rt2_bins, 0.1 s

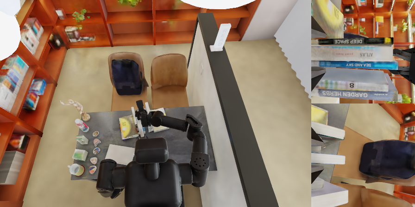R 525 98 242, 67 24 -70, 28 -96 -6, 32. L 347 87 100, 98 20 0, 20 -98 0, 50. Camera -109 -29 1480, 49 0 -87, -5 -100 -2

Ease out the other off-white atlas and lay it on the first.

0 128 128 128 128 128 128 181 134 128 128 126 137 128 136
